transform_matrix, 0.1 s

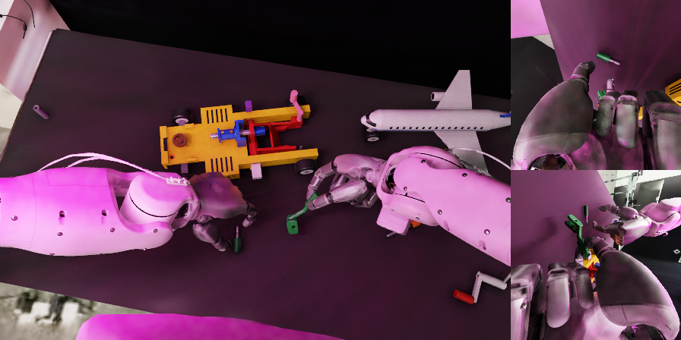R 397 -75 93, -54 63 -56, -70 4 72, 13, tips -43 -86 195, -42 -105 195, -26 -78 97, -6 -81 91, 13 -87 80. L 320 58 55, -30 -16 -94, 86 -46 -20, 42, tips -53 73 194, -53 126 195, -28 80 95, -8 83 91, 11 89 80. Camera 220 2 802, 30 5 -95, 16 -99 0
right matrix: -0.472 -0.697 -0.540 0.397 -0.777 0.039 0.629 -0.075 -0.417 0.716 -0.559 0.093; gripper: 0.013; thumb: -0.043 -0.086 0.195; index: -0.042 -0.105 0.195; middle: -0.026 -0.078 0.097; ring: -0.006 -0.081 0.091; little: 0.013 -0.087 0.080
left matrix: 0.401 0.865 -0.301 0.320 0.873 -0.461 -0.160 0.058 -0.277 -0.199 -0.940 0.055; gripper: 0.042; thumb: -0.053 0.073 0.194; index: -0.053 0.126 0.195; middle: -0.028 0.080 0.095; ring: -0.008 0.083 0.091; little: 0.011 0.089 0.080

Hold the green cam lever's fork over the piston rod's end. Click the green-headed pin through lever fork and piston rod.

right matrix: -0.471 -0.696 -0.541 0.397 -0.777 0.038 0.628 -0.076 -0.417 0.717 -0.559 0.093; gripper: 0.000; thumb: -0.044 -0.085 0.196; index: -0.043 -0.106 0.195
left matrix: 0.607 0.777 -0.169 0.311 0.783 -0.620 -0.037 0.056 -0.133 -0.110 -0.985 0.051; gripper: 0.036; thumb: -0.052 0.076 0.194; index: -0.052 0.123 0.195; ring: -0.009 0.083 0.091
